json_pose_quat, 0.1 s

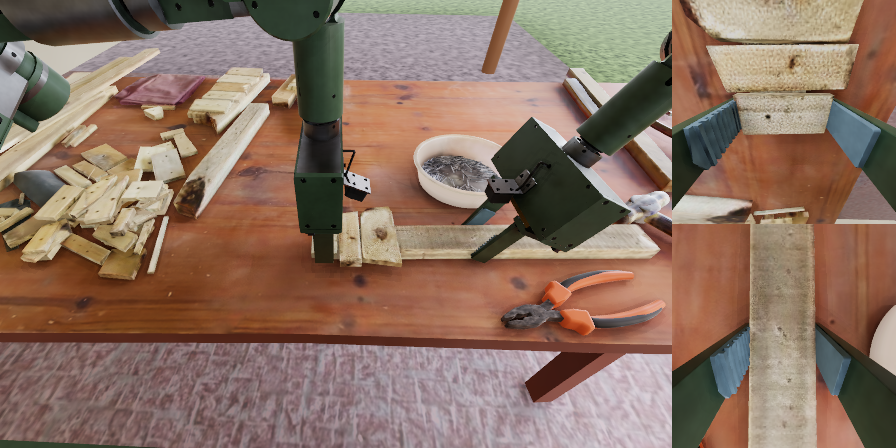R 448 -183 16, -1 43 -90, 100 4 1, 48. L 434 31 35, -1 0 -100, -100 -4 1, 71. Base. Head 2 45. Camera 139 4 351, 70 3 -71, 4 -100 0
{"right": {"position": [0.448, -0.183, 0.016], "rotation": [0.157, -0.673, -0.705, -0.156], "gripper": 0.048}, "left": {"position": [0.434, 0.031, 0.035], "rotation": [0.002, 0.720, -0.694, -0.001], "gripper": 0.071}, "base": [0.000, 0.000, 0.000], "head": [0.035, 0.786]}

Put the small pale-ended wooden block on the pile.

{"right": {"position": [0.448, -0.186, 0.014], "rotation": [0.156, -0.674, -0.706, -0.152], "gripper": 0.003}, "left": {"position": [0.435, 0.032, 0.055], "rotation": [0.004, 0.719, -0.695, 0.001], "gripper": 0.030}}
